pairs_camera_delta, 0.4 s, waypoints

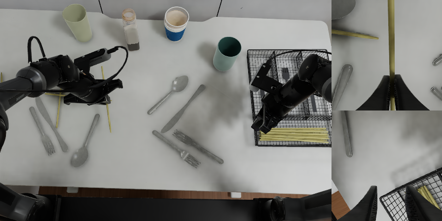R 253 30 780, -31 51 80, 52 -62 59, 28. L -171 -31 813, 29 25 92, 94 -26 -22, 4. Camera 845, 2 -33 -94

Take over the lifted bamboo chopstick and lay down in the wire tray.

R: position x=-108 y=-9 z=-20 rotation rx=-8.2 ry=-0.6 rz=+26.0 grip=-1 | L: position x=+91 y=+2 z=-19 rotation rx=+0.8 ry=+18.3 rz=+1.4 grip=-4
